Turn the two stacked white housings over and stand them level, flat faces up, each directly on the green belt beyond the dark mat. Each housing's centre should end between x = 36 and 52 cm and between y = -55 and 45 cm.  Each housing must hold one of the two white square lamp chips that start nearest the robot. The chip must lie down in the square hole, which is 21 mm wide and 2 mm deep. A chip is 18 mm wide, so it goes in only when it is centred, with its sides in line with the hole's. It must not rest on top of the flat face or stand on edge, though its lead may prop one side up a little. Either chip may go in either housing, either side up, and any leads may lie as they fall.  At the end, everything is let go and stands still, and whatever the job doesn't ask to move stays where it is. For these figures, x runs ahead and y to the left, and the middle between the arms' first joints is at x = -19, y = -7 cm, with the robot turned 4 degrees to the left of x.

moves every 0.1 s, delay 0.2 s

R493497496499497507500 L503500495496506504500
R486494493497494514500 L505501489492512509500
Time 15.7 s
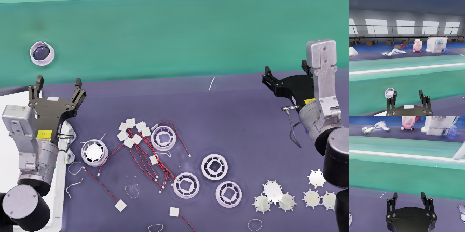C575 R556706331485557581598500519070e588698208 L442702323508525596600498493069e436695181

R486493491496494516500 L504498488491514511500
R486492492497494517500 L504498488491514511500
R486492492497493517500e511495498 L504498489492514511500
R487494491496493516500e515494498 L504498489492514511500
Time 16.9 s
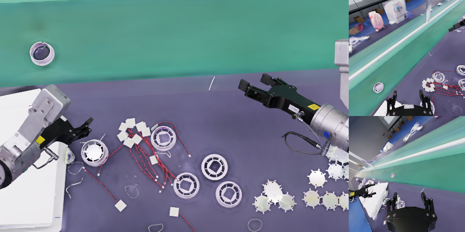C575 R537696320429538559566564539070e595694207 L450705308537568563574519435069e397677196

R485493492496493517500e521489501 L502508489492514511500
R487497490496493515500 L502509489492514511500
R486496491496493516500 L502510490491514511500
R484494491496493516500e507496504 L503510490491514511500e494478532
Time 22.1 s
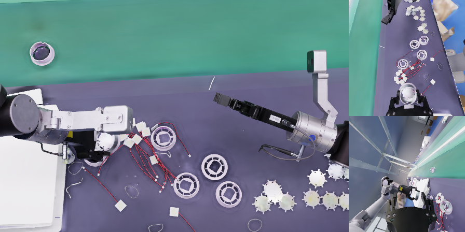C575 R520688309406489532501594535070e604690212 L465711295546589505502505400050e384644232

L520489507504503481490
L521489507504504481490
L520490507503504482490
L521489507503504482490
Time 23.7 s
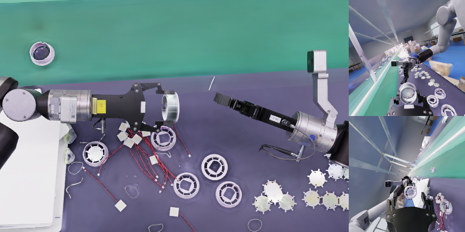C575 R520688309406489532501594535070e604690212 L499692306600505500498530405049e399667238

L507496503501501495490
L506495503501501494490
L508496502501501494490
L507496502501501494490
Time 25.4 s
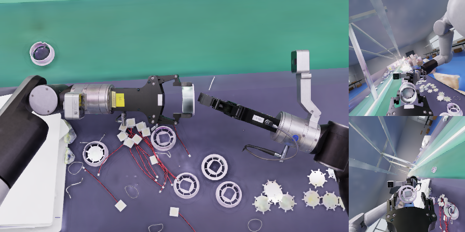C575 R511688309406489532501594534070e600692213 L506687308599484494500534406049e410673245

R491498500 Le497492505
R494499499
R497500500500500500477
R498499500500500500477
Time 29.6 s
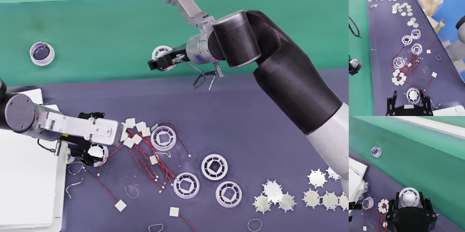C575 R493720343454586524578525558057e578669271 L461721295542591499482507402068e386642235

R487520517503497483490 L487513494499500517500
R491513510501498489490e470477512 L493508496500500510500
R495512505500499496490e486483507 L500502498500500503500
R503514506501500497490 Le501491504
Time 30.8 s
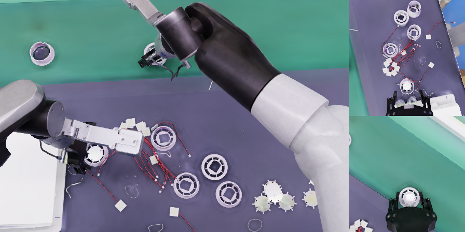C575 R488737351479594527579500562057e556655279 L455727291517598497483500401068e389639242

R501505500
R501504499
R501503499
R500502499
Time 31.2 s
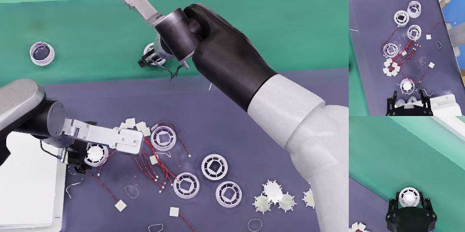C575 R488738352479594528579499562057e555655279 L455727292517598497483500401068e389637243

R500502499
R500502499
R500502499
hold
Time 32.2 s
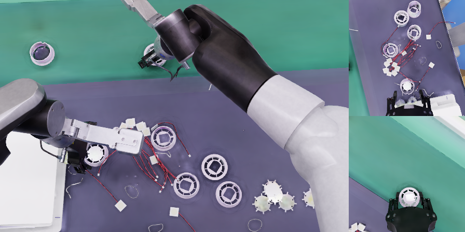C575 R488739352479594527579500562057e555656279 L454727292517598497483500401068e389637243

L499526497
R501489500 L499516499
R501479500 L500508498
R504470499e519484506 L500503500500500500479
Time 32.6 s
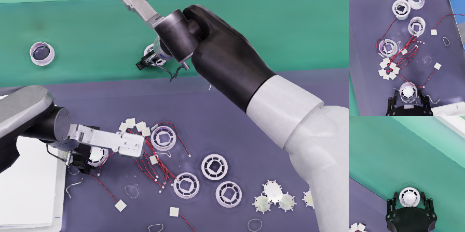C575 R488739351480594527579499562068e555655279 L454738292517598497483500401063e391641244

R509465496e527482506 L500502499500500500479
R515463498501500501500 L499501500500500500486
R509476498 L499500499500500500493
R510479493500501508500 L500500499500500500493
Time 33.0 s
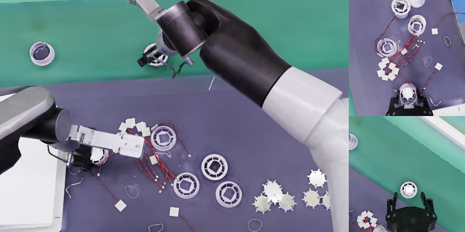C575 R490727349479594527579500562068e563651281 L455739292517598497483500401050e391642245

R512475485499502514500e549493494 L500500499500500500493
R516481489499503511500e541489494
R514487493499502508500 L500485500
R508489490499501511500 L501470500
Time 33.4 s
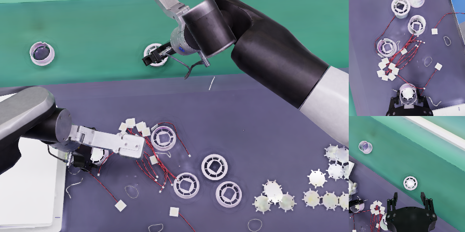C575 R494718345467591526579512560068e577649280 L455739292518598497483500401050e391641244

R510490489499502512500 L501462504
R509496492499502507500 L501475503
R507494491498502509500 L508476505502501493490
R507490486498502514500e529500484 L515471504501501487490
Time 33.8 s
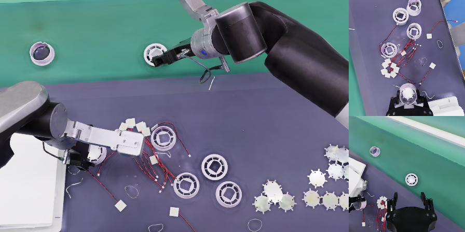C575 R497714342456586525578523558068e589648277 L455729292517598497483500401050e389638243

R511493489498502512500e527500485 L512474506501500489490
R512494487498502513500 L514480507501501487490
R510490483498503517500 L520481507501502482490
R516490482497504518500 L520484508502500481490
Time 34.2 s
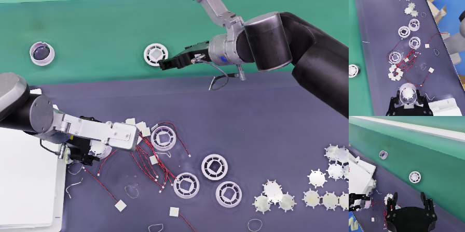C575 R500710337442578524574539555068e599649271 L460720293532595498481504402050e387636240

R516489481497503519500 L520486508501500481490
R515489481497503518500 L520486507501501481490
R515491481497504518500 L521486508501501481490
R514490481497504519500 L521486507501501481490
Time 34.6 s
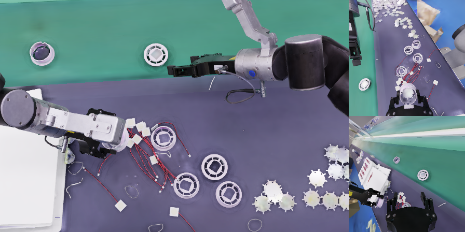C575 R504704331423560524562560551068e611651261 L470713296557582499481512403050e385638236

R515491481496503518500 L521486508501501481490
R515490481496503518500 L522486507500501481490
R514490482497504519500e513505474 L522487507500501482490
R514491481497504518500e511506475 L522487507501502482490
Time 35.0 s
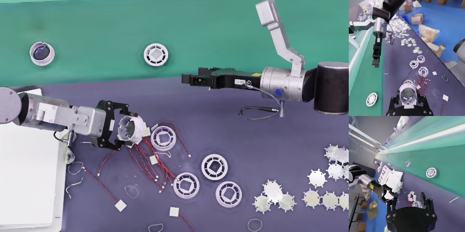C575 R509698323411538525545577545068e620652250 L479706299578562499484520403050e386642236

R514491480496503518500 L522486507501502481490
R514491481496503519500 L522486507501501481490
R513491482497503519500 L523487507501501481490
R513491481497503518500 L523487507500501481490
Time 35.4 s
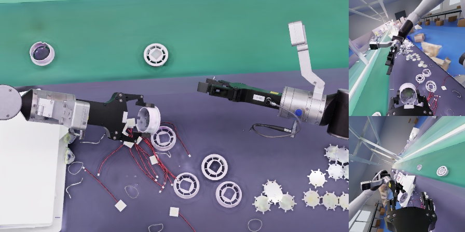C575 R514692316405513528523589540068e624654242 L488700302592539498487526404050e390648240

R513491480496503518500 L523487507500502481490
R508497488497502510500 L520488506501502482490
R502503495 L518490505501501485490
L514492504500501488490
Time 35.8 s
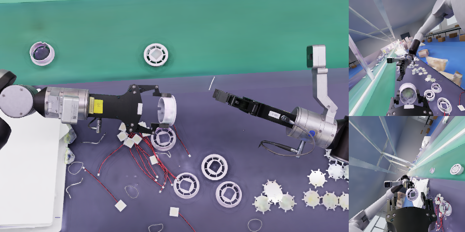C575 R519687310406490531501594535068e626655237 L497693305599512497493531405050e396656244

L508495502500501494490
L507496502500500495490
L507494503501500494490e510512501
L508495502500501494490
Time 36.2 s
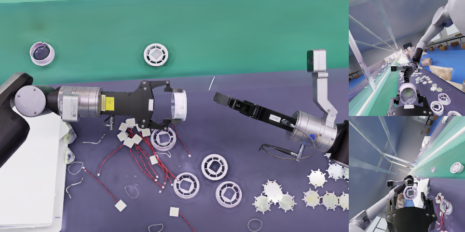C575 R520688309406489532501594535068e626655236 L502691307600497496497533406050e401662247

L507495503500500494490
L506496502500500494490
L506496502500501494490
L506496502501501495490
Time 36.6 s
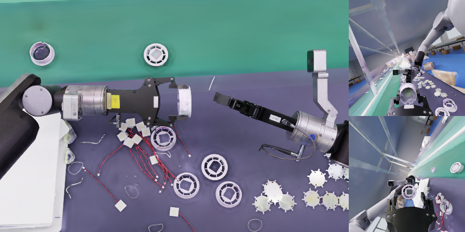C575 R520688309406489532501594534068e626655236 L505689307599489495499534406050e405665247

L504497502
L501498501
hold
hold
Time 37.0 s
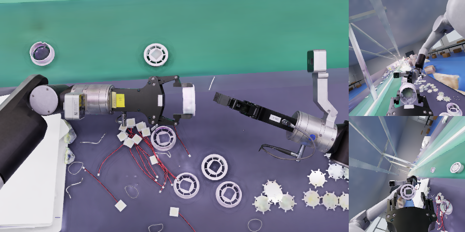C575 R520688309406489532501594534068e626655236 L506688308599484494500534406050e408667249

R485500500
R470499500
R466497497
R474497498
R480498499
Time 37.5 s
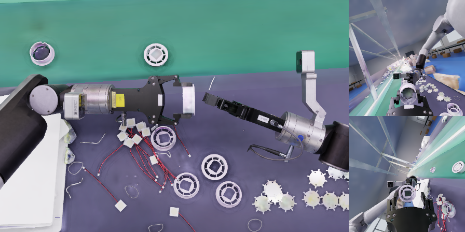C575 R513688309406490533502594534068e625657238 L506688308598484494500534406050e408667249

R487498500
R493499500
R497500500500499500479
R498500500500500500479
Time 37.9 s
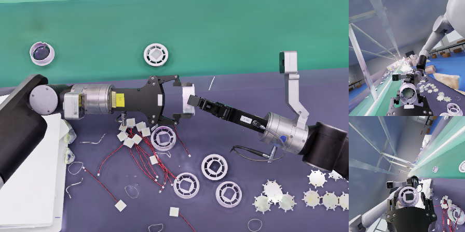C575 R506687308406489532501594534068e622660240 L506687308598484494500534406050e408667249

R499500500500500500485
R499501500500500499491
R499501500500500499491
R500501500500500500491
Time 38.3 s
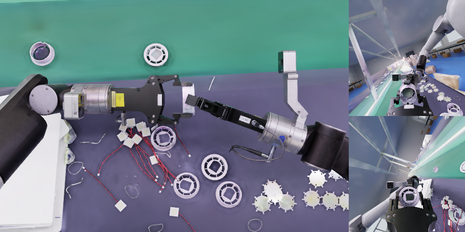C575 R506687308406489532500594534057e622660240 L506687308598484494500535406050e408667249

hold
hold
L500500500500500500515
L500500500500500500515
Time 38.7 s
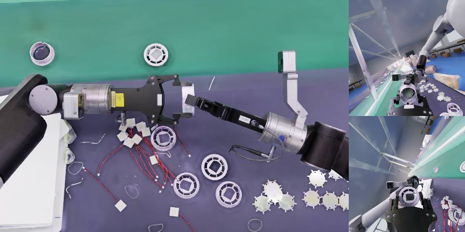C575 R506687308406489532501594534057e622660240 L506687308598484494500535406050e408667249

L500500500500500500512
hold
hold
hold
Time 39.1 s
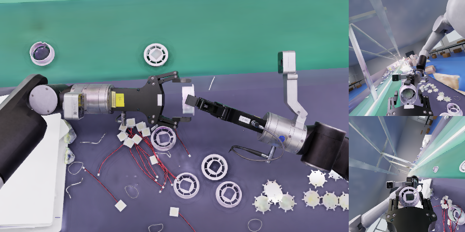C575 R506688308406489532501594534057e622660240 L506687308598484494500535406063e407667248

hold
R512501502501499497490 L485502500500500502500
R524504504501499495490 L470503499
R531504508501500494490 L463504501500500503500
R521509512502499489490 L472511495502502510500
R512513517503498483490 L480517490504503516500
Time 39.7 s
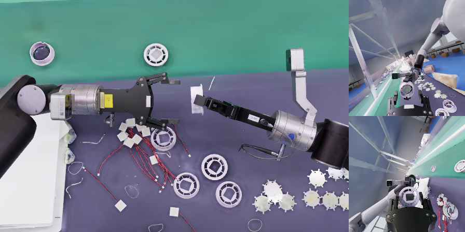C575 R511689309405493531504594535057e624658239 L499688307599485493498534406064e405665247

R508512520503498482490 L487517488505504518500
R507511521504498482490e498499507 L490518487504504518500e484476499
R506511521504497483490e496501509 L492517487504504517493e486477499
R505511520503497484490 L491518486505504518493
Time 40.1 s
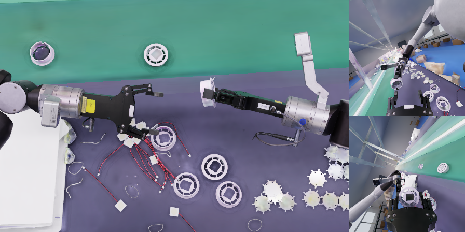C575 R516696315405515527525589538057e625654241 L492695303599508488486537408064e398659245

R505512520503497482490 L492516486505504518491
R504511519503497482490 L492516486504504517495
R504511519503497483490 L492516487504504517493
R504512519503497483490 L492517487504504517495
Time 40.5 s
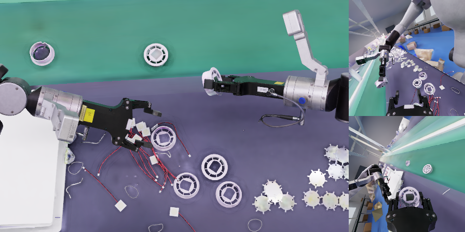C575 R519702323411538524545578544057e622654245 L489702297593534483471536411055e394652244

R504512520503497483490 L493516487504505517493
R503511519503497483490 L493517486504505518495
R503511519503497483490 L492517486505505518493
R503512519503497483490 L492517486505504517495
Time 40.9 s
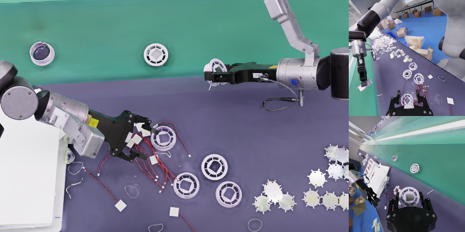C575 R521709330422559523561562549057e618653252 L487710291579557480456531415047e392647243

R503512519503497483490 L492516486504504517493
R503512519503496483490 L492516485504505517500
R503512519503496482490 L493517485504505517494
R503512519503497482490 L494517485504505517500
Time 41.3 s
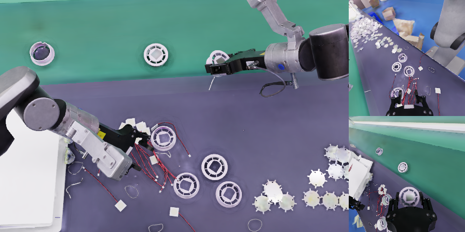C575 R523715337439576523573542555057e611652261 L483718285560577479444522420039e391644245

R502512519503497483490 L494516485504505517493
R503513519502497483490 L494516485504505517495
R503518518502497482490 L494517485504505517493e516489520
R502521517503497483490 L495516485503505517495e518488522
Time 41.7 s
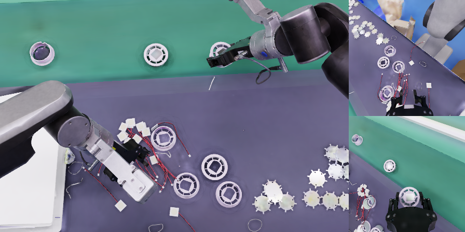C575 R526722345460588524578519560057e602651269 L480725280537591481435510424031e394642249

R499514510501497490490e481490514 L496509492503504511500
R499513504500499496490e490491508 L499503497501502503500
R503513505
R502515502500500498490 Le503490504
